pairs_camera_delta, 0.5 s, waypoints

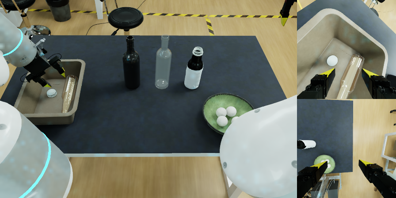R 495 -252 832, -1 66 75, 100 1 1, 81. L -367 -74 991, 20 38 90, 81 -58 6, 65. Camera 789, 1 -66 -75

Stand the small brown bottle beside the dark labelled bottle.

R: position x=+0 y=+0 z=+0 grip=+1 | L: position x=+23 y=-1 z=-8 rotation rx=+19.3 ry=+4.5 rz=+20.7 grip=+1
